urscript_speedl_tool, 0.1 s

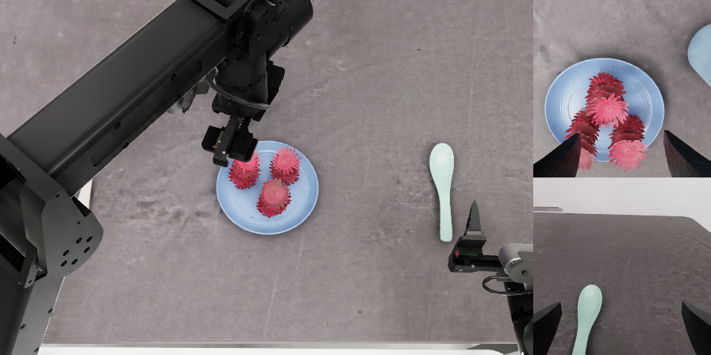R 321 617 240, 7 22 97, 100 -5 -6, 88. L -8 611 344, 5 100 0, 33 -2 94, 59. Camera 730, 2 91 42, 100 -2 0

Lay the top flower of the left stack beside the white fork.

speedl(in_tool([0.000, 0.000, 0.000, 0.00, 0.00, 0.00]), a=5) # right
rq_move(0) # right
speedl(in_tool([-0.002, 0.004, 0.002, 0.00, 0.00, 0.00]), a=5) # left
rq_move(85) # left
